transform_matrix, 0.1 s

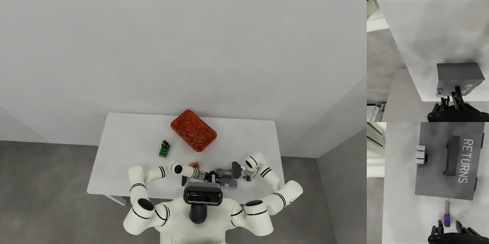R 274 -336 33, 1 -13 -99, 100 1 1, 33. L 232 -147 96, -6 -79 -61, 100 -8 0, 21. Camera -90 48 1405, 48 1 -87, 0 -100 -1
right matrix: -0.005 1.000 0.009 0.274 0.992 0.006 -0.126 -0.336 -0.126 0.009 -0.992 0.033; gripper: 0.033
left matrix: 0.047 0.997 -0.059 0.232 0.604 -0.075 -0.794 -0.147 -0.796 0.002 -0.605 0.096; gripper: 0.021

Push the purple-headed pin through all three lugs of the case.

right gripper: 0.032
left matrix: 0.046 0.997 -0.061 0.232 0.603 -0.077 -0.794 -0.147 -0.797 0.000 -0.604 0.096; gripper: 0.020
